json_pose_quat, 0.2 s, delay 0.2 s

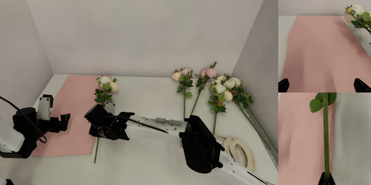R 331 188 48, 58 42 -69, 8 -88 -47, 4. L 375 370 78, 91 -16 -37, -15 -99 5, 93. Camera -156 16 691, 75 0 -66, 1 -100 1
{"right": {"position": [0.331, 0.188, 0.048], "rotation": [0.242, -0.919, 0.038, -0.308], "gripper": 0.004}, "left": {"position": [0.375, 0.370, 0.078], "rotation": [0.064, 0.828, -0.049, 0.556], "gripper": 0.093}}

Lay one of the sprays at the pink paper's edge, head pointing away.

{"right": {"position": [0.332, 0.181, 0.014], "rotation": [0.220, -0.923, 0.039, -0.312], "gripper": 0.000}}
